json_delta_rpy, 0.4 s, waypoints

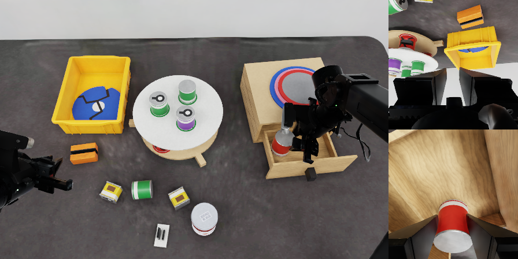R 369 -255 57, 8 22 -97, -96 28 -1, 37. L 256 271 203, 68 -19 -70, 27 96 0, 16. Camera 6 -3 734, 51 0 -86, -1 -100 -1

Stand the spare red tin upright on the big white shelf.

{"right": {"position": {"x": -1.9, "y": 8.0, "z": -2.0}, "rotation": {"roll": 1.0, "pitch": 0.9, "yaw": -0.7}, "grip": 0.41}, "left": {"position": {"x": 1.0, "y": 0.4, "z": 0.3}, "rotation": {"roll": 0.1, "pitch": -0.1, "yaw": 0.2}}}
